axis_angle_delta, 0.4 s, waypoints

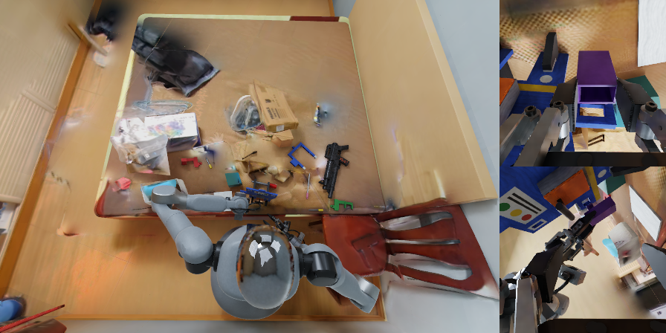R 192 -61 136, 62 78 -7, -44 27 -86, 74. L 298 93 131, 27 -1 -96, 5 100 1, 34. Camera 68 44 1454, 32 2 -95, 8 -100 1

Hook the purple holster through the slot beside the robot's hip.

right position: 0.0 0.0 0.0; rotation: -0.89 -0.46 0.00 0.1; gripper: 7.5
left position: 0.4 0.2 0.5; rotation: 0.31 0.38 -0.87 5.0; gripper: 0.0
